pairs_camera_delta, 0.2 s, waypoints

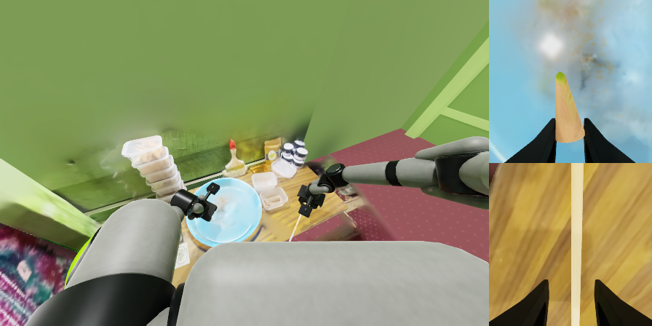R 286 198 719, 1 71 70, -84 -38 40, 32. L -151 216 689, 18 43 89, 88 33 -34, 19. Base. Camera 1004, -1 -71 -71

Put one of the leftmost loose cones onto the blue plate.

R: position x=+2 y=+8 z=+6 rotation rx=+0.7 ry=+0.0 rz=-0.2 grip=+1 | L: position x=+0 y=+7 z=+10 rotation rx=+0.4 ry=-0.2 rz=+0.1 grip=-2 | base forward=-1 left=+0 turn_left=+0.0
